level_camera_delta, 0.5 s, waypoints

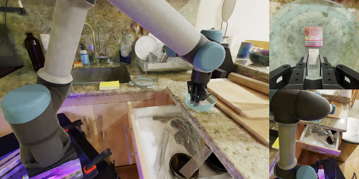R 278 332 523, 0 100 0, 24 0 -97, 17. Camera 513, 0 46 89, 100 0 0

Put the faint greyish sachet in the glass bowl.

R498460497500499500515
